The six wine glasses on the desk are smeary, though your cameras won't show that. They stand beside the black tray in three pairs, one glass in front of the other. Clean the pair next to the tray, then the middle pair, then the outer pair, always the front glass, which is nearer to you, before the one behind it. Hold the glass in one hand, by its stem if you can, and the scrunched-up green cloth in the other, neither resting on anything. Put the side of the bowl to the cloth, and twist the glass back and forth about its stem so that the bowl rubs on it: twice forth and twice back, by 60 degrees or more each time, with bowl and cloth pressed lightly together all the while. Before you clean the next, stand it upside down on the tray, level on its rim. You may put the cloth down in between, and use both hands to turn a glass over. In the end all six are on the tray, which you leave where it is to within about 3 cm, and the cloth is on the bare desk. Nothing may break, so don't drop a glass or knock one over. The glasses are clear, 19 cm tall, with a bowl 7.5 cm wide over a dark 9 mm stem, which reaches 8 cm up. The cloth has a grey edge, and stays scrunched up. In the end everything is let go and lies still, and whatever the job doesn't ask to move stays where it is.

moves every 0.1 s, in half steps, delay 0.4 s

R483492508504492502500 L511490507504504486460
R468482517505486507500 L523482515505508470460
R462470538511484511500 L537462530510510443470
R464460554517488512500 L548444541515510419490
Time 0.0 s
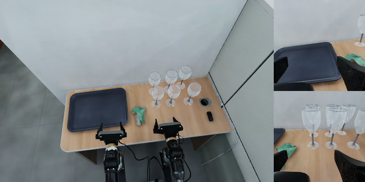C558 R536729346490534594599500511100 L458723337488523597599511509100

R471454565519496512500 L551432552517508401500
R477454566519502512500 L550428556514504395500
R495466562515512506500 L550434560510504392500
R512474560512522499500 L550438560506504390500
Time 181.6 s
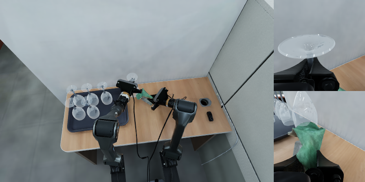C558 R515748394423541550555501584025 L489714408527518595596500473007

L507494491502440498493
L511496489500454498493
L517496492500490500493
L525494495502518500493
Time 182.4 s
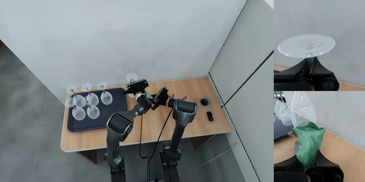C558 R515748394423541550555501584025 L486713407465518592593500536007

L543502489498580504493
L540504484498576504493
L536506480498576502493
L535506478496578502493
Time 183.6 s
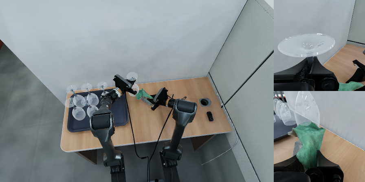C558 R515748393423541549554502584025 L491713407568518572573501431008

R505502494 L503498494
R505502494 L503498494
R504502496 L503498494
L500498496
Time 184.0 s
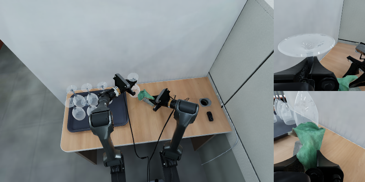C558 R518748392423541549555502584025 L493713406575518564565500424008

hold
hold
hold
hold
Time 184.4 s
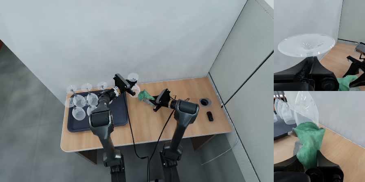C558 R518748391423541549554502584025 L493713405575518563564500423008

L485492508502498500493
L470484519502496498493
R499510506499510494490 L470466515506478497493
R497518512495518489490 L475456505509460495493
R502536514488532481490 L470466477502438496493
R505550513483542474490 L463478452496426498493
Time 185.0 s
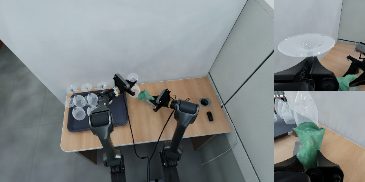C558 R518748391423541549554502584025 L492713406575518563564500423008

R510552505481540474490 L446516422482424496493
R512546497482534478490 L434546404472426495493
R513536493486524484490 L425568399471434493493
R511528493487518487490 L422574401473440491493
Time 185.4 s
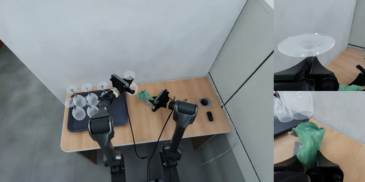C558 R518750391428545553560501580025 L488707405563514576577500436008

R509518495493510491490 L413556428485444492493
R506510499495506493490 L407536452494446495493
R504506500 L386510477506440505493
R502504500 L368492490513436513493
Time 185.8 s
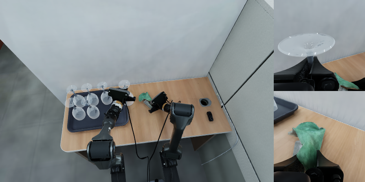C558 R519757391446559560575500567025 L478711388524523594597492477008

L367492487512438519493
L375504480506440523493
L410532480498458518493
L439552485494472513493
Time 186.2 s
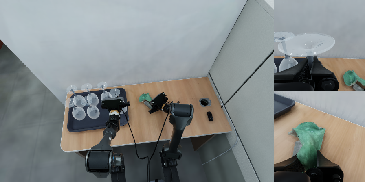C558 R520759390449561561576499565025 L464717380498527596599488505008

L475556493495488508493
L494552497498496504493
L504542498
L508534501
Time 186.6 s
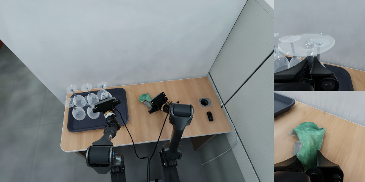C558 R520759390450562560576499565025 L443717378463519591592497539008

L510520501500506502493
L512512503500506502493
L512508503498506504493
L508508503498506504493
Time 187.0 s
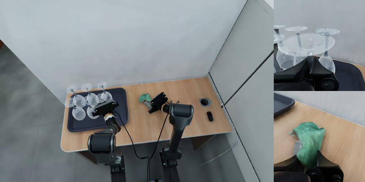C558 R520759390450562560576499564025 L440725376457519588590499544008

L508508501498504504493
L508508501
L506506501
L504504500
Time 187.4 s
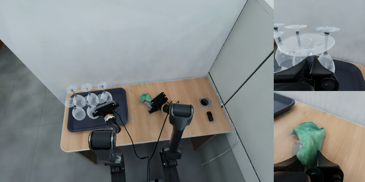C558 R520759390450562560577499564025 L440726377458519589590498543008

L504504500
L504502500
L504502500
hold
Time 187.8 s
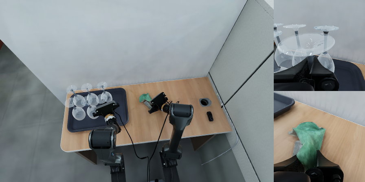C558 R520759390450562560577499564025 L441726377458519589590499543008

hold
hold
hold
R500500502500500500536 L498502498498500500540
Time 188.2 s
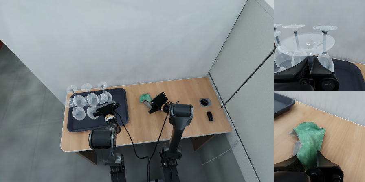C558 R520759390450562560577499564025 L441726377459518589591500542008

R500500502500500500536 L500502498498500500540
R500498500502500500529 L500502498498500498539
R498494502504500502509 L500502498500500498520
R498470502509500507500 L510496481500500498506
R498448500513498511500 L518490466
R501410494522498519500 L527488441
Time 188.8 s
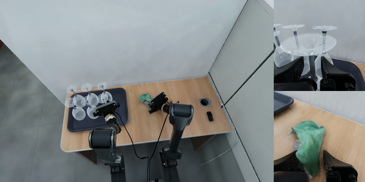C558 R520759390451563560577499564052 L441726377459518589591500542036

R502386486527496525500 L526492424
R500396480524496523500 L517484433
R496416477520494518500 L508472449496496502500
R494454479511496511500 L505470468
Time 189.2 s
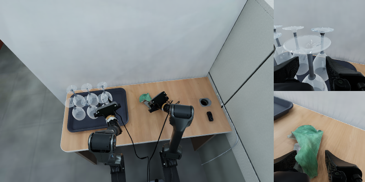C558 R521755391451559564578498563060 L444724374460517590591499540055

R494478483505496507500 L509474477494500499500
R493492489 L507484489
R495496491 L504492496
R495496491 L504498502
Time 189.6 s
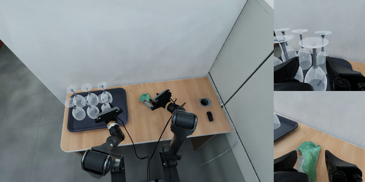C558 R522739390445545570578497563060 L447720364459517590591500542055

R495496491 L504498504
R495496493 L504496504
R496498496 L504496504
L502498502
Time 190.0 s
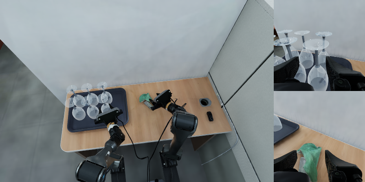C558 R522738389444544570578498563060 L447717361459518589591501542055

hold
hold
hold
hold
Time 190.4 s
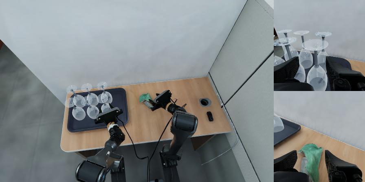C558 R521738388443543570577498564060 L448717362459519589591500542055

hold
hold
hold
hold
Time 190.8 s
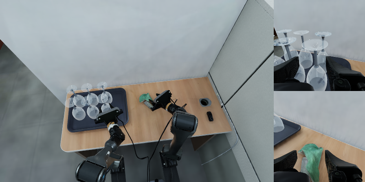C558 R521738388443543570577498564060 L448717362459519589591500541055

hold
hold
hold
hold
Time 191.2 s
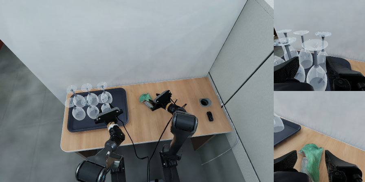C558 R521738388443543570577498564060 L448717362459519589591500541055

hold
hold
hold
hold
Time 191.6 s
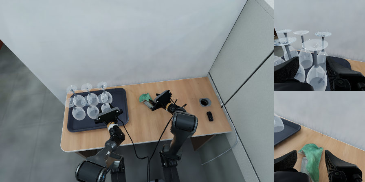C558 R521738388443543570577498564060 L448717362459519589591500541055

done
